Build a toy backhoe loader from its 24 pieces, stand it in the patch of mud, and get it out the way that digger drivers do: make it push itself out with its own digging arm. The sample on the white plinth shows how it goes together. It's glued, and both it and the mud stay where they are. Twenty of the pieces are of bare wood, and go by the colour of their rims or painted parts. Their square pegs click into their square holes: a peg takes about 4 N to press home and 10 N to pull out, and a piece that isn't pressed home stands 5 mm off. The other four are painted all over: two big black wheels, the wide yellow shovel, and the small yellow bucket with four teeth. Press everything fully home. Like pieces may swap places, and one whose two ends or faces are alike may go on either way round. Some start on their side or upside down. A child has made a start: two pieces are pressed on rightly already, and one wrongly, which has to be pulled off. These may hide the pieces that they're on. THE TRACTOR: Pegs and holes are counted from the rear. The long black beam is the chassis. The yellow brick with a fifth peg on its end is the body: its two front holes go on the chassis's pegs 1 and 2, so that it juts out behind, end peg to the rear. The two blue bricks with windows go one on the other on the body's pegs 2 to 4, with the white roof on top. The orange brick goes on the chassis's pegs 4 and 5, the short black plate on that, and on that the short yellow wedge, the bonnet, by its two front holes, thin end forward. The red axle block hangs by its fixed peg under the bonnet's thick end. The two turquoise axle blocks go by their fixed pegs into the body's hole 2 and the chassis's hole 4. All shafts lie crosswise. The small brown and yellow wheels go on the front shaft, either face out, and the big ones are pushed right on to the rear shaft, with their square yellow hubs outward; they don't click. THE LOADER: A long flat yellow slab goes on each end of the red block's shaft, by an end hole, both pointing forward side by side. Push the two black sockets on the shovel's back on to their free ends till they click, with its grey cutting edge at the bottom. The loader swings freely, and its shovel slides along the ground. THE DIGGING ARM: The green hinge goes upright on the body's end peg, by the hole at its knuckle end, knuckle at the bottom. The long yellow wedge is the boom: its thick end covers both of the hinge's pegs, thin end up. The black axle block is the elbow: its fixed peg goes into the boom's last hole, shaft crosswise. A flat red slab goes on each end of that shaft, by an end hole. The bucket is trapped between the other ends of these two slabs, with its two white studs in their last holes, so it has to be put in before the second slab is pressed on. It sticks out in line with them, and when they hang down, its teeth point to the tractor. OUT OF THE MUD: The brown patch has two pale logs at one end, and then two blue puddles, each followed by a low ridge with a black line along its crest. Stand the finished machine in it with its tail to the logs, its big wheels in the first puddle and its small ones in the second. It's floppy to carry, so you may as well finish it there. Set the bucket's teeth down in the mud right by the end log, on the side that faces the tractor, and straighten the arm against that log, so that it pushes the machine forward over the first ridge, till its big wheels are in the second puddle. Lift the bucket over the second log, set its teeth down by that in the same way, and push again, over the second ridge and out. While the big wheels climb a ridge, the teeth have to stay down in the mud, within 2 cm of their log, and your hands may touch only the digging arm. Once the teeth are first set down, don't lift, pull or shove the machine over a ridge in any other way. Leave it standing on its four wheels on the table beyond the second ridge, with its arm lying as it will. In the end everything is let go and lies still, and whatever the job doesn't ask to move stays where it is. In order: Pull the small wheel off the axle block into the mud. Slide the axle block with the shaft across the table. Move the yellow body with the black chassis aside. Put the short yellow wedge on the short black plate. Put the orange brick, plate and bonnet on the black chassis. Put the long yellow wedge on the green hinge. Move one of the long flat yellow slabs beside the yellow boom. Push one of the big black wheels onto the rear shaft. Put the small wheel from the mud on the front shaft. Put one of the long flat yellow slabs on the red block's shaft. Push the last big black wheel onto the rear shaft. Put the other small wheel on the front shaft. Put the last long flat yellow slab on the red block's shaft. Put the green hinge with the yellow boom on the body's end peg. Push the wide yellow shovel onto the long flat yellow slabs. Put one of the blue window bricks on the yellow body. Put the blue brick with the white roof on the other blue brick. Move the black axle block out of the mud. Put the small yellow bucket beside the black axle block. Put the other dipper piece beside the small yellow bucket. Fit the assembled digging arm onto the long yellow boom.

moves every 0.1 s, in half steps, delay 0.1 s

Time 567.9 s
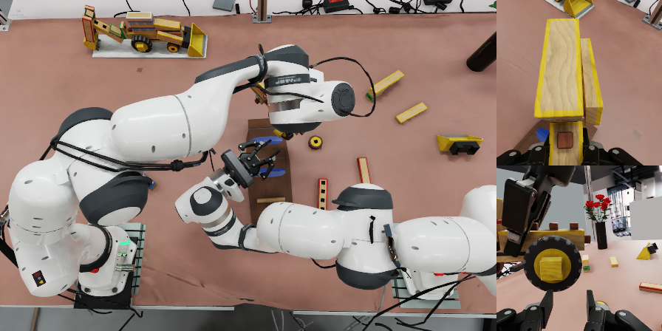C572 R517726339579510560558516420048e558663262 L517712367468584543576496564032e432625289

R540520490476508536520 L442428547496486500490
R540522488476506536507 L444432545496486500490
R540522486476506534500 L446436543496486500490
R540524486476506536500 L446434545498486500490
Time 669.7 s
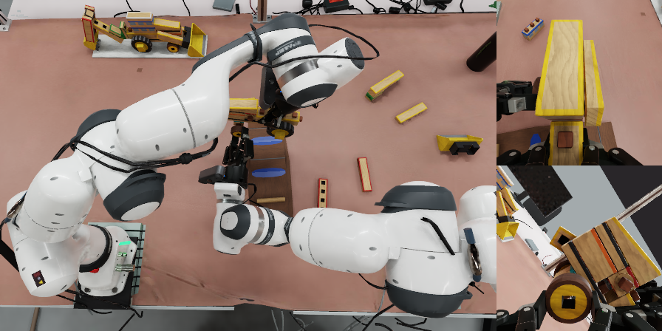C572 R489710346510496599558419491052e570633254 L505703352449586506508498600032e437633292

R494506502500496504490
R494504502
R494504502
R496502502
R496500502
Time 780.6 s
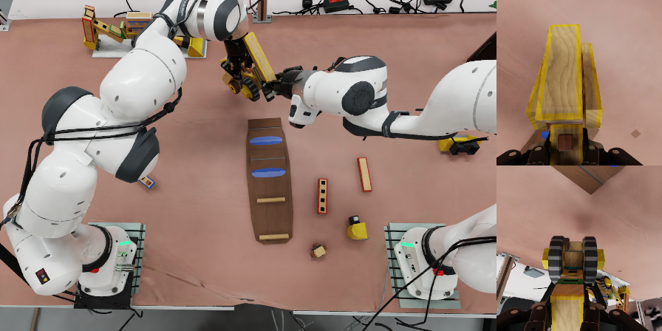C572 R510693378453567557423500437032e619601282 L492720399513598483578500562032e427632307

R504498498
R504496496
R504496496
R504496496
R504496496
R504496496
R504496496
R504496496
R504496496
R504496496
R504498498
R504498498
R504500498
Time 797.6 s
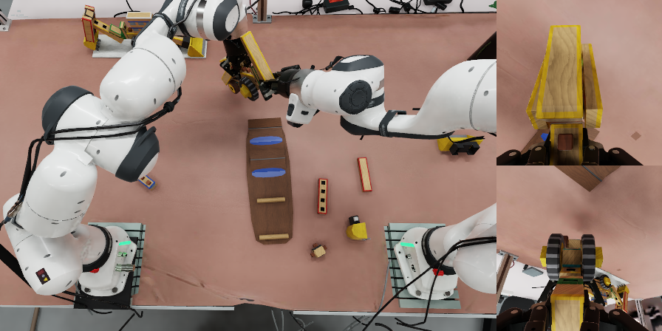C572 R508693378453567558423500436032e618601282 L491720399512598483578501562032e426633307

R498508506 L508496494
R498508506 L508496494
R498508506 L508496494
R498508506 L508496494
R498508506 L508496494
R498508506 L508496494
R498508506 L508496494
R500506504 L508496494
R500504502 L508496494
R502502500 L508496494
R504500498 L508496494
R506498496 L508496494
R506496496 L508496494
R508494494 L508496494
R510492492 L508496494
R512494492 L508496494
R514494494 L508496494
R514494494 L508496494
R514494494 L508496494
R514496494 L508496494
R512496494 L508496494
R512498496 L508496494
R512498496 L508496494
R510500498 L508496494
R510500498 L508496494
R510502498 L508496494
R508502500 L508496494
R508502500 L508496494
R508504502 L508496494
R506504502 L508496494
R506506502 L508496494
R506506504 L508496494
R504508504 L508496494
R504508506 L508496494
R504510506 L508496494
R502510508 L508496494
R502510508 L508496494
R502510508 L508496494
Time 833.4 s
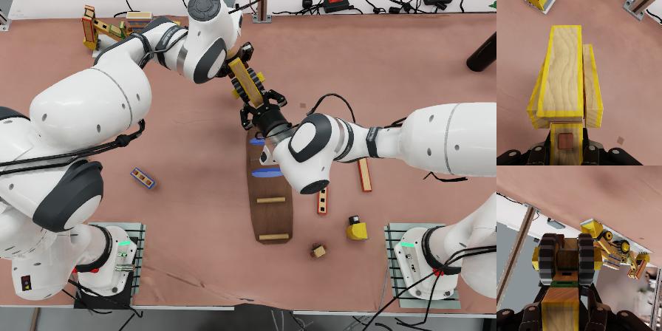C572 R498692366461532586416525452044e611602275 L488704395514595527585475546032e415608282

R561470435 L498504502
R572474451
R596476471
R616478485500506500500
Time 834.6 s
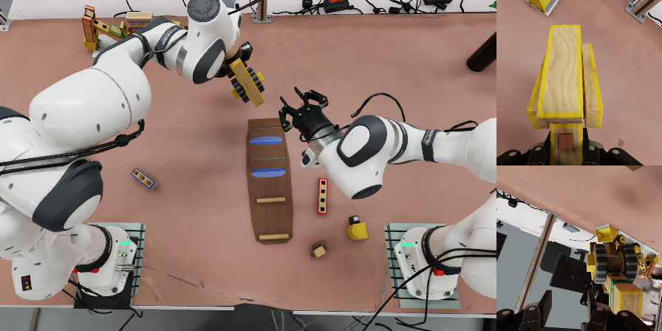C572 R526686362461531587415525453044e634596263 L487705395513595528585475547032e414608282

R632476473
R630476471
R628476467
R628476465
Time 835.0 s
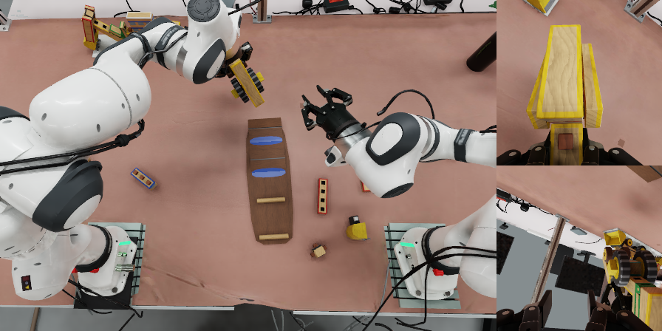C572 R540685362461532586416525453044e644596258 L487705395513595528585475546032e414608282

R612478465
R602480465502502500500
R594482463
R582484467
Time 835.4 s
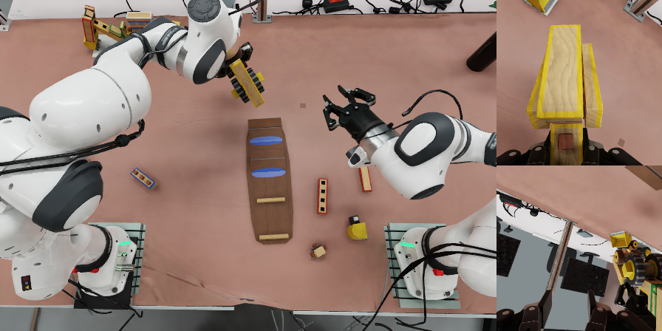C572 R554683360461532586415523453044e656598250 L487705395513595528585475546032e414608282

R572486471
R558488473
R546490474e535526440
R534492478504500496500e523520448 L506508488502502504490
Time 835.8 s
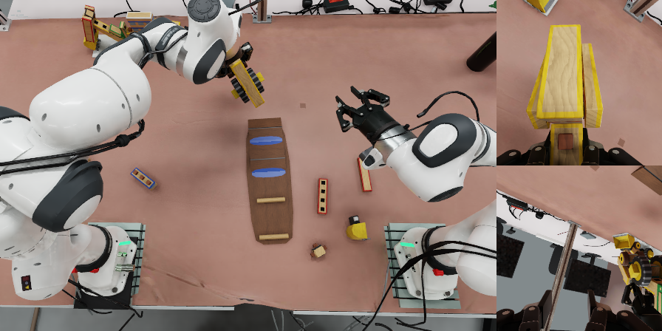C572 R562681358461533586415523453044e662601243 L487705395513595528585475546032e414608282

R528492480504500496500 L510514476502504506490
R522492482506500496500 L520530454506508510490
R518492482506500496500 L525544438508512512490
R518492482506500498500 L518538450508508508490
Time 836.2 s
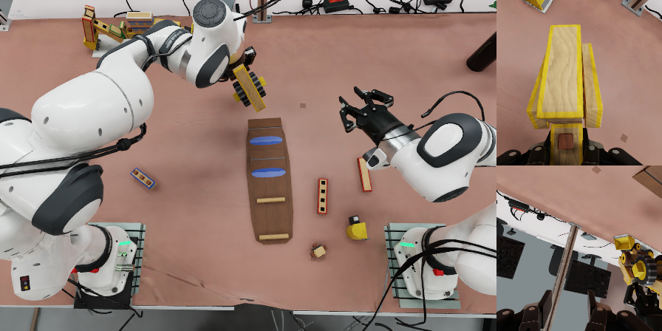C572 R564681358461533586415523453044e663601241 L489705393512595528587476543032e415608281

R518492482506500498500 L521540446510508508490
R518492484506502498500 L521542446510508510490
R514490488e506512466 L521544440512508510490
R510490492 L527548432512510510490
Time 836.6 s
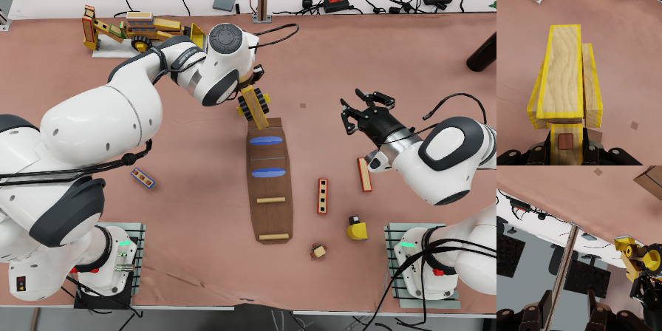C572 R565682357461533586415524453044e663602239 L493711383508595530592481536032e416608278

R504492498 L531550430514512510490
L529550432514512510490
R496502502 L529552434514512512490
R494504502 L529554436514512512490
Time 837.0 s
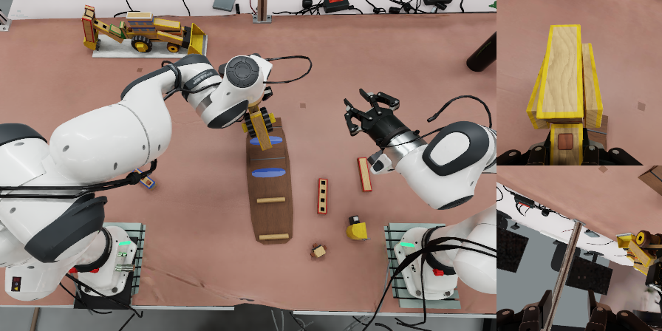C572 R567680356462530587415526454044e665603235 L498718372505594534595486527032e418608273

R494506502 L529554440514512512490
R494506502 L531554442514512512490
R494504502 L533556442516512512490
R494504502e482494500 L531554442516512510490
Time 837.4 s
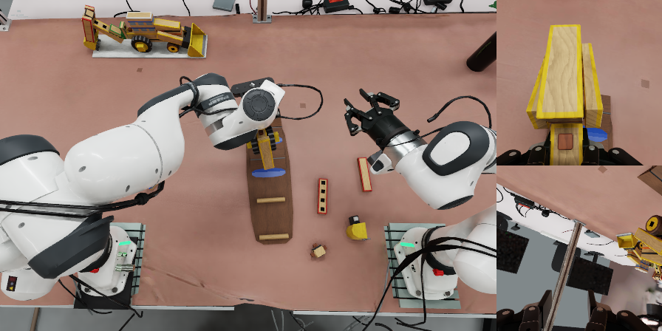C572 R567680356462531587415525454044e664603235 L504725359500593538598493518032e422610268

R494504502e480494498 L531556444516512510490
R496504504 L527554448514512510490
R498504506 L522550458512510508490
R498504508 L514538476510506506490
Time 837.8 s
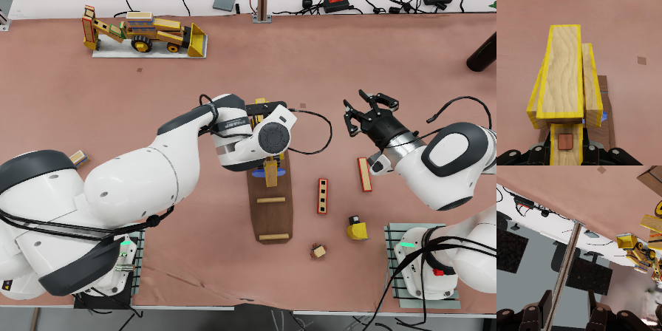C572 R566680355462531587415526454044e663603234 L509732348498591542600498510032e426612262

R498502506 L510536488510504504490
R496502504 L508534494508504502490
L510532496508502502490
L510532496508502500490
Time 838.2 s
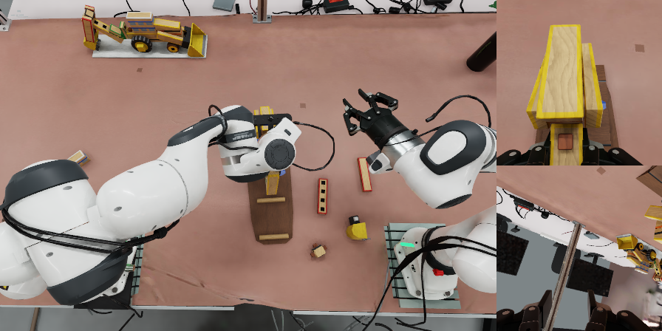C572 R566681356463532587415525454044e662603235 L510737344496589545600501506032e429615260

Re490500490 L508526498506500500490
Re490502488 L506526502506500498490
L504526504
L504528506
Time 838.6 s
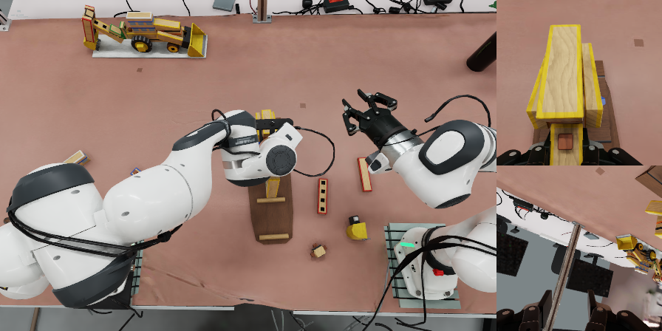C572 R566681356463532587415525454044e661602234 L511739342496589545600502504032e430616259

L502526506
L502528506
L502528506
L502524508
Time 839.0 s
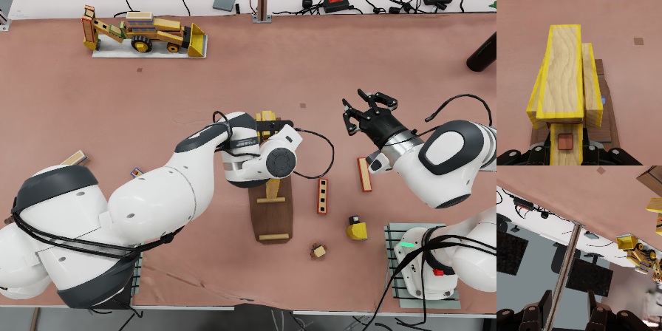C572 R566681356462532587415525454044e660602234 L511741342497589546600502504032e431617258

L500520508
L500518508
L500516508
L502514508
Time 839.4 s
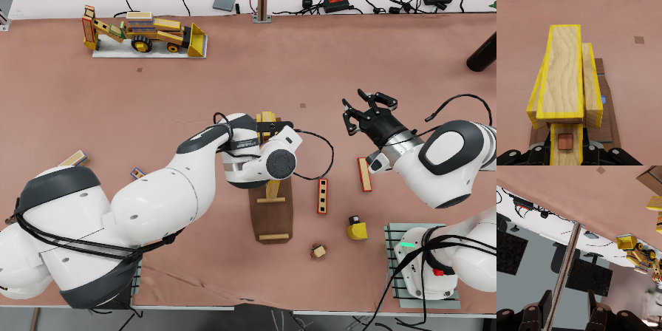C572 R566681356462532587415525454044e660602234 L511742342496589546600502504032e432618258

L500514508
L500514508
L500510506
L500506504
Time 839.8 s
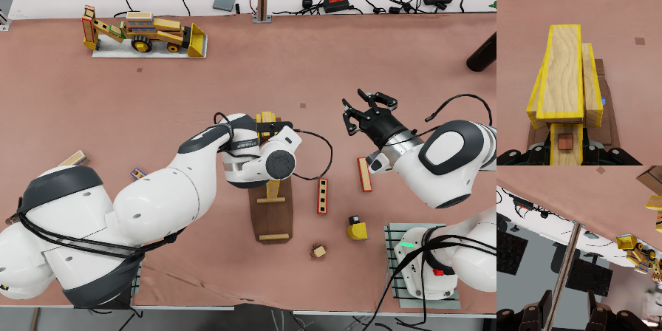C572 R566681356462532587415525454044e660602234 L511743343497588547600501505032e433618259

hold
hold
L502496498
L502496498
hold
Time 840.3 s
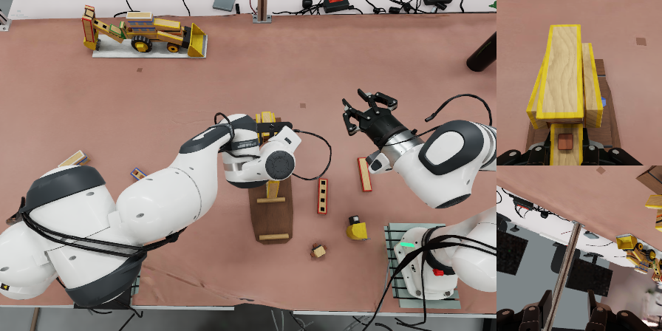C572 R566681356462532587415525454044e660602234 L511744343497588547600501505032e433619259

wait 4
L498506498
L498514498
L498526498498500502490
L496538500496500502490
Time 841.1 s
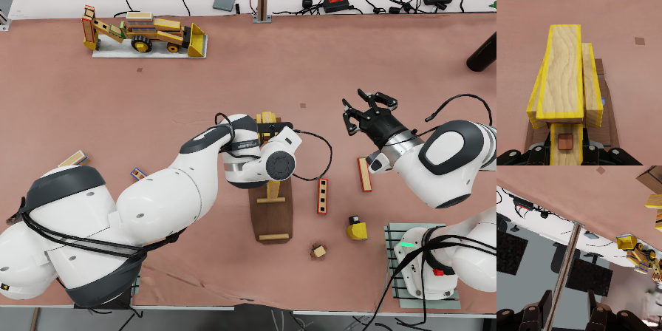C572 R566681356462532587415525454044e660602234 L512744343497588547600501505032e433619259

L496544504
L500544506
L502538508
L506530506
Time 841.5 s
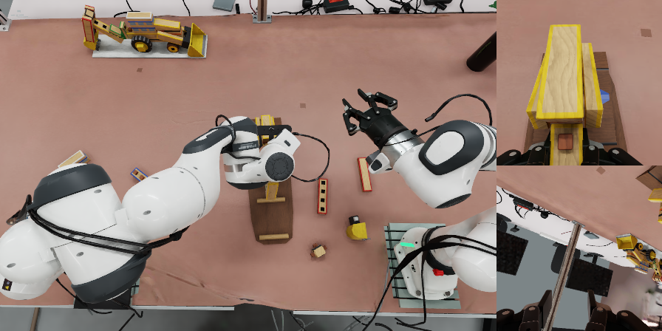C572 R566681356462532587415525454044e660602234 L511749342496589546600502504032e435620260

Re490500490 L506522504
Re488500490 L506524500
L506524500
L506524500
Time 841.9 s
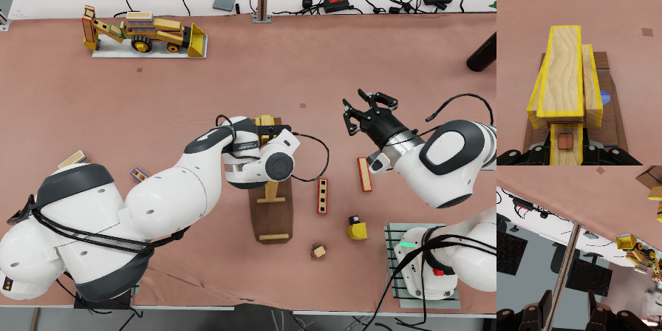C572 R566681356462532587415525454044e660603233 L511750343496589546600502504032e435621260

L506522500498500498514
L506520498498500498512
L506518498498500498512
L504518498498500498508
